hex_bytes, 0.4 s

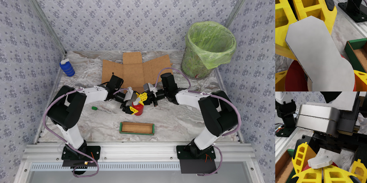R 8 718 361, -96 23 -18, -17 7 98, 0. L -4 767 355, 89 39 -25, -27 -1 -96, 70. Camera 853, -1 87 50, 100 1 0

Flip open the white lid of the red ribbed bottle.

7F980A7FF7FE80D802FFF8008008008008008005D8
